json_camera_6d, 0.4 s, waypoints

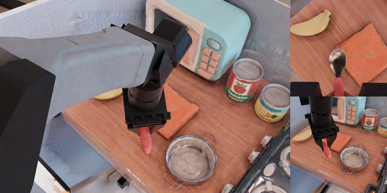R -2 70 619, -5 33 94, 99 -9 9, 18. Camera 593, 0 -58 -81
{"arm": {"position": [-0.002, 0.070, 0.619], "rotation": [-0.118, -0.940, 0.321, 0.992, -0.094, 0.089], "gripper": 0.018}}

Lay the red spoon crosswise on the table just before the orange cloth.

{"arm": {"position": [-0.008, 0.064, 0.624], "rotation": [-0.668, -0.734, 0.125, 0.707, -0.572, 0.416], "gripper": 0.010}}
